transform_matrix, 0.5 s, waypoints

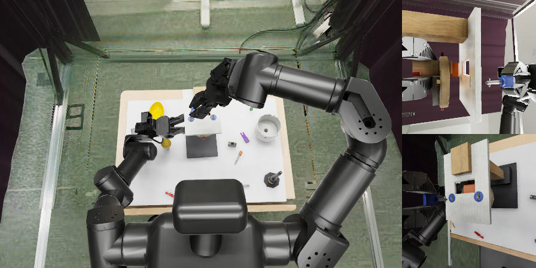R 414 22 415, -2 51 -86, -100 -3 1, 23. L 442 3 251, 4 -94 34, -100 -5 0, 28. Camera 3 16 1334, 34 -1 -94, -2 -100 1
right matrix: 0.016 -1.000 -0.024 0.414 -0.863 -0.026 0.505 0.022 -0.506 0.013 -0.863 0.415; gripper: 0.023
left matrix: -0.019 -0.999 0.044 0.442 0.337 -0.048 -0.940 0.003 0.941 -0.003 0.337 0.251; gripper: 0.028

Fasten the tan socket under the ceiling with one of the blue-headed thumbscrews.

right matrix: 0.035 -0.999 -0.022 0.417 -0.864 -0.041 0.501 0.025 -0.501 0.002 -0.865 0.405; gripper: 0.010
left matrix: -0.019 -0.999 0.042 0.442 0.338 -0.046 -0.940 0.004 0.941 -0.004 0.338 0.251; gripper: 0.014
